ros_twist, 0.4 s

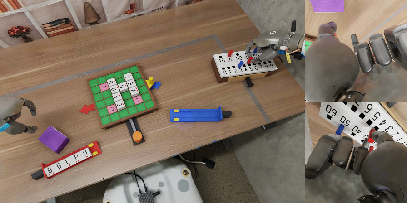R 528 -548 101, 0 0 -100, -98 19 0, 11, tips -57 -153 227, -55 -171 227, -30 -138 133, -6 -138 135, 8 -150 123. L 530 291 150, 0 0 -100, 100 -1 0, 40, tips -67 140 221, -68 192 223, -35 150 122, -17 156 123, 5 158 114. Camera 173 11 783, 41 -15 -90, -35 -94 0

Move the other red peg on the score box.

right_twist: {linear: {x: -0.015, y: -0.040, z: -0.002}, angular: {x: 0.00, y: 0.00, z: 0.00}}
right_gripper: {position: 0.008}
right_thumb: {thumb_x: 0.000, thumb_y: 0.000, thumb_z: 0.000}
right_index: {index_x: 0.000, index_y: 0.000, index_z: 0.000}
right_middle: {middle_x: 0.000, middle_y: 0.000, middle_z: 0.000}
right_ring: {ring_x: 0.000, ring_y: 0.000, ring_z: 0.000}
right_little: {little_x: 0.000, little_y: 0.000, little_z: 0.000}
left_twist: {linear: {x: 0.000, y: 0.000, z: 0.000}, angular: {x: 0.00, y: 0.00, z: 0.00}}
left_gripper: {position: 0.042}
left_thumb: {thumb_x: 0.000, thumb_y: 0.000, thumb_z: 0.000}
left_index: {index_x: 0.000, index_y: 0.000, index_z: 0.000}
left_middle: {middle_x: 0.000, middle_y: 0.000, middle_z: 0.000}
left_ring: {ring_x: 0.000, ring_y: 0.000, ring_z: 0.000}
left_little: {little_x: 0.000, little_y: 0.000, little_z: 0.000}
